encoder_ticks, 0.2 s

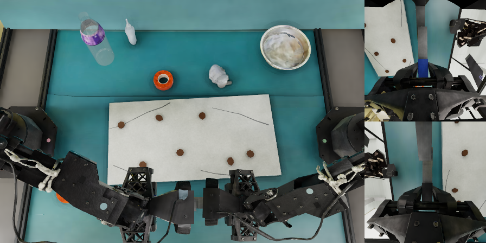R joints 30 8 29 -16 37 41, -164 -99 72, 2 34 -94, 100 -2 2, 25. L joints -26 10 11 5 61 -27, -169 83 138, 0 -16 -99, -100 0 0, 27. Camera -172 3 792, 29 1 -96, 0 -100 -1
2390,2142,2379,1865,2468,2518,25,1758,2156,2172,2102,2745,1740,27

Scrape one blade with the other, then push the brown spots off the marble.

2392,2131,2369,1858,2462,2522,0,1754,2146,2156,2107,2745,1735,0
